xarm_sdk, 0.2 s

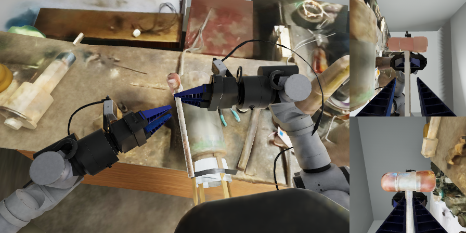R 439 -10 247, 17 98 0, 0 0 -100, 13. L 398 23 246, 46 -89 0, 0 0 100, 41. Camera 137 44 719, 46 -7 -89, -15 -99 0
right.set_servo_cartesian([438.5, -10.2, 247.1, -90.2, -0.3, -10.1])
right.set_gripper_position(107)
left.set_servo_cartesian([397.8, 22.8, 245.7, 89.9, 0.2, 27.3])
left.set_gripper_position(338)

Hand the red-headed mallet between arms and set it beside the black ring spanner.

right.set_servo_cartesian([438.5, -10.3, 247.0, -90.2, -0.3, -10.1])
right.set_gripper_position(0)
left.set_servo_cartesian([407.4, 1.5, 246.8, 89.9, 0.2, 27.1])
left.set_gripper_position(330)
